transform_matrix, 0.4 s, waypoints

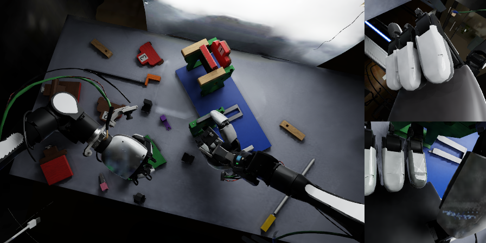R 404 26 117, 95 30 -13, 20 -21 96, 74, tips 41 122 73, 46 21 81, 26 78 11, 41 75 -2, 54 74 -18. L 253 192 173, -22 4 -97, -44 -89 7, 83, tips 34 -124 78, 36 -14 82, 23 -72 15, 36 -75 1, 52 -72 -12. Camera 174 47 985, 24 6 -97, 25 -97 0
right matrix: -0.255 0.197 0.947 0.404 0.931 -0.212 0.296 0.026 0.259 0.957 -0.129 0.117; gripper: 0.074; thumb: 0.041 0.122 0.073; index: 0.046 0.021 0.081; middle: 0.026 0.078 0.011; ring: 0.041 0.075 -0.002; little: 0.054 0.074 -0.018
left matrix: 0.867 -0.445 -0.223 0.253 -0.448 -0.893 0.038 0.192 -0.216 0.067 -0.974 0.173; gripper: 0.083; thumb: 0.034 -0.124 0.078; index: 0.036 -0.014 0.082; middle: 0.023 -0.072 0.015; ring: 0.036 -0.075 0.001; little: 0.052 -0.072 -0.012

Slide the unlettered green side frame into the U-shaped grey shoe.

right matrix: -0.253 0.176 0.951 0.409 0.932 -0.220 0.288 0.020 0.260 0.960 -0.109 0.111; gripper: 0.030
left matrix: 0.867 -0.445 -0.222 0.253 -0.449 -0.893 0.037 0.192 -0.215 0.067 -0.974 0.173; gripper: 0.081
